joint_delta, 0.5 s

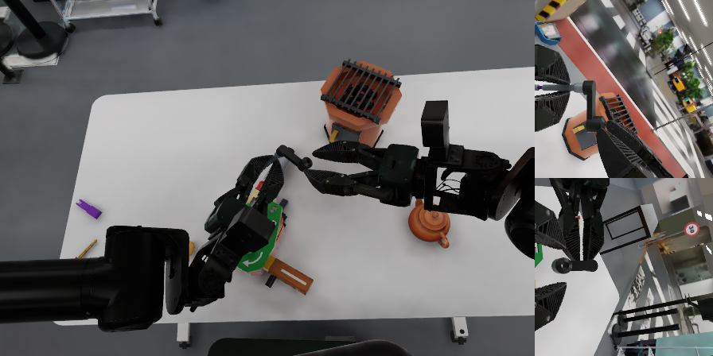R joints -40 -59 51 -113 -71 20 24, 459 -18 250, 29 92 -27, 89 -36 -27, 40. L joints -76 57 -105 -137 58 21 59, 471 54 233, 90 -35 -27, -44 -76 -47, 8. Camera 155 -3 854, 42 9 -90, 3 -100 -9

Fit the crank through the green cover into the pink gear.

R494517505507505507493495 L500500500500500500500492
